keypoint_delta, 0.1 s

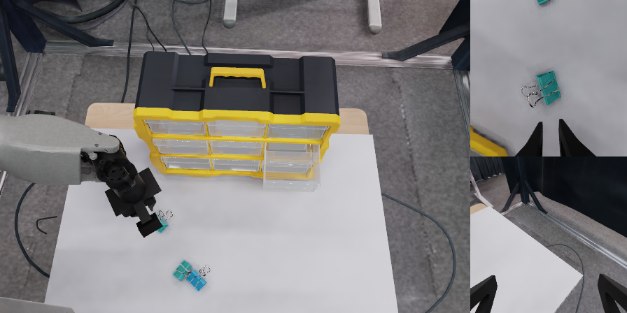R 209 718 -17, 69 37 62, 67 0 -75, 89. L -200 850 250, 13 98 -16, -85 3 -52, 14. Camera 948, 0 91 41, 100 0 0

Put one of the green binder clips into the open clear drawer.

R500500500497500503503500497 L512494500485503514498502508
